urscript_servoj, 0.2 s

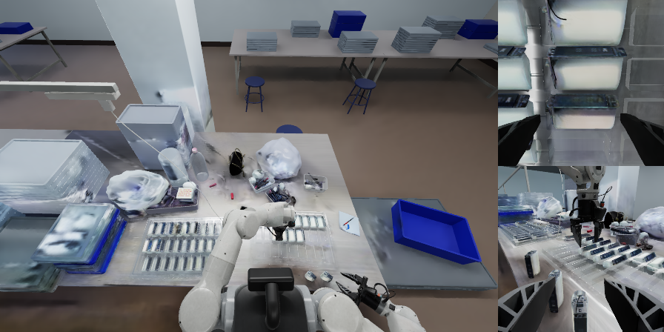R joints 17 37 -60 -80 74 -46 82, 147 -389 124, 60 78 -16, 79 -61 -3, 50. L joints 170 111 -125 -60 -89 40 -33, 407 -106 55, 0 0 -100, -100 3 0, 79. Camera -46 59 1202, 64 0 -76, 1 -100 0
servoj([0.3012, 0.6497, -1.0434, -1.3944, 1.2862, -0.8050, 1.4284]) # right
rq_move(95) # right
servoj([2.9617, 1.9340, -2.1855, -1.0492, -1.5602, 0.6898, -0.5756]) # left
rq_move(0) # left

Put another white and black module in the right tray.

rq_move(94) # right
servoj([2.9176, 1.9255, -2.2035, -1.0750, -1.5677, 0.6990, -0.5908]) # left
